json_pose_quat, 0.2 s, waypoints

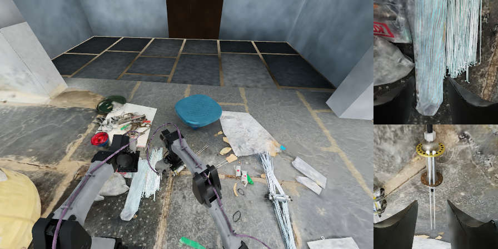R 412 4 103, 0 3 -100, 70 71 2, 38. L 327 237 174, 48 0 -88, 0 -100 0, 44. Camera -44 -53 876, 70 2 -71, 3 -100 0
{"right": {"position": [0.412, 0.004, 0.103], "rotation": [0.005, -0.377, -0.926, -0.012], "gripper": 0.038}, "left": {"position": [0.327, 0.237, 0.174], "rotation": [0.001, -0.969, 0.001, -0.247], "gripper": 0.044}}

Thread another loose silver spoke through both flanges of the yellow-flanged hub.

{"right": {"position": [0.410, 0.004, 0.097], "rotation": [0.014, -0.373, -0.928, -0.004], "gripper": 0.039}, "left": {"position": [0.327, 0.237, 0.173], "rotation": [0.004, -0.968, 0.001, -0.250]}}
